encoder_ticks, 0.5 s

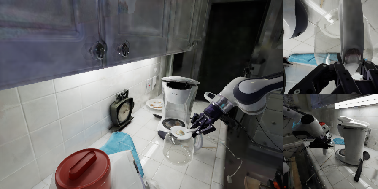R joints 35 -46 -74 -156 -3 150 -76, 428 -140 126, 51 47 -72, -69 73 0, 29. Camera 380 523 550, 41 -84 -36, -89 -46 4
2448,1521,1209,277,2014,3752,1179,29

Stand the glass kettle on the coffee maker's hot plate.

2354,1524,1352,227,2037,3818,1324,0
